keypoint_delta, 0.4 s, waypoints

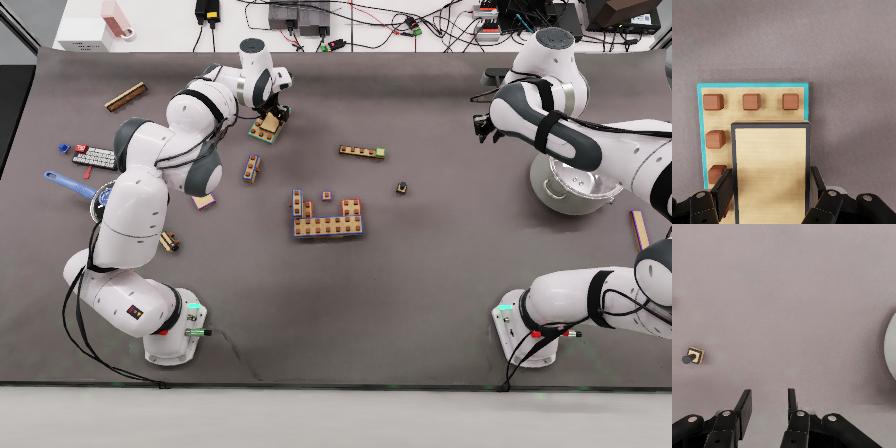R 409 930 586, 0 100 0, 100 0 -1, 34. L -239 1183 825, 0 100 0, 92 0 -39, 67. Camera 1214, -1 94 34, 100 1 0

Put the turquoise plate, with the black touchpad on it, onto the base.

R500500501504499498495500499 L501504501494500499503500497
